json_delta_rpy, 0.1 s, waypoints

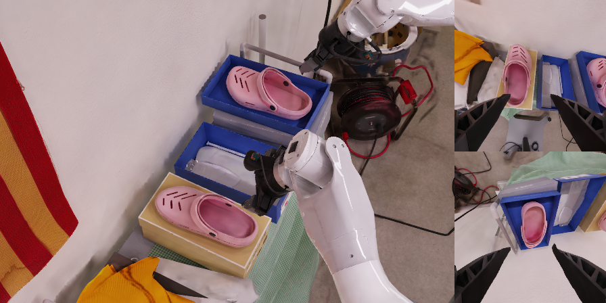R 591 -209 492, 51 2 -86, 9 99 8, 83. L 554 160 449, 53 -10 -84, 12 -97 19, 82. Camera 285 773 1469, 28 -53 -80, -88 -47 0

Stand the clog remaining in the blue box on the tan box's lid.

{"done": true}
